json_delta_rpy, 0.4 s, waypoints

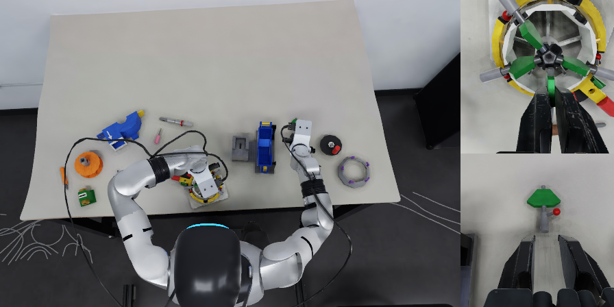R 412 -255 33, 73 -10 -68, -14 -99 0, 20. L 273 56 59, 0 0 -100, -44 90 0, 5. Camera -10 -36 1051, 34 0 -94, -1 -100 -1

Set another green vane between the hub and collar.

{"right": {"position": {"x": 0.1, "y": 0.0, "z": 0.1}, "grip": 0.25}, "left": {"position": {"x": 3.0, "y": 1.3, "z": -9.9}, "rotation": {"roll": -0.2, "pitch": -0.3, "yaw": -0.2}, "grip": 0.00}}
